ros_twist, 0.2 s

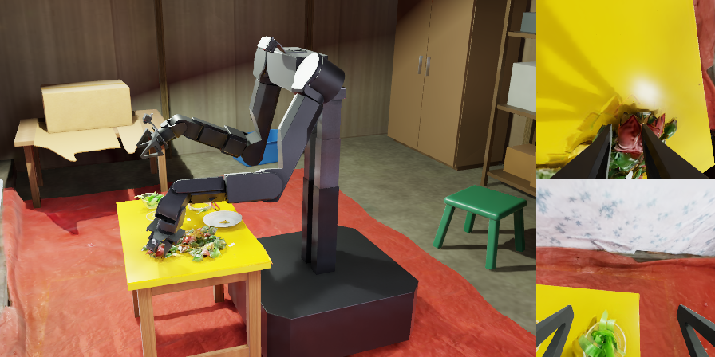R 613 -260 222, 85 -6 -53, 1 -99 13, 99. L 634 195 29, 20 -28 -94, 77 -54 33, 29. Base. Camera 835 1692 807, -33 -88 -34, -94 35 0

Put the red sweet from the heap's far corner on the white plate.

right_twist: {linear: {x: 0.000, y: 0.000, z: 0.000}, angular: {x: 0.00, y: 0.00, z: 0.00}}
right_gripper: {position: 0.099}
left_twist: {linear: {x: 0.003, y: 0.002, z: 0.005}, angular: {x: 0.00, y: 0.00, z: 0.00}}
left_gripper: {position: 0.023}
cmd_vel: {linear: {x: 0.000, y: 0.000}, angular: {z: 0.00}}
